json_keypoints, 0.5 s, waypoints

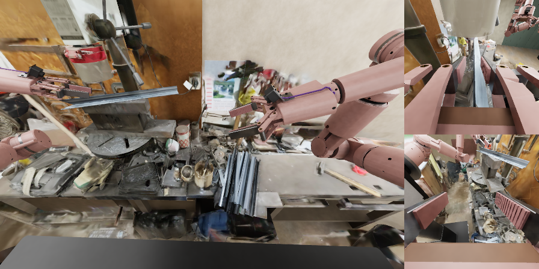R 335 -65 555, 11 88 -47, 99 -13 0, 81. L 488 397 561, 34 -88 -34, -93 -36 0, 28. Base. Head 0 41. Camera 60 -2 758, 75 1 -66, 3 -100 1
{"right": {"points": [321.0, -169.9, 611.3, 284.3, -58.2, 555.3, 384.7, -71.2, 555.0]}, "left": {"points": [447.4, 502.3, 601.3, 465.5, 388.2, 560.8, 510.7, 405.7, 560.7]}, "base": [0.0, 0.0, 0.000], "head": [0.000, 0.715]}

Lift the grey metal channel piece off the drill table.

{"right": {"points": [321.2, -169.7, 611.3, 284.5, -58.0, 555.4, 384.8, -71.0, 555.1]}, "left": {"points": [449.6, 495.2, 583.5, 467.5, 381.2, 542.7, 512.6, 398.6, 542.6]}, "head": [0.000, 0.713]}
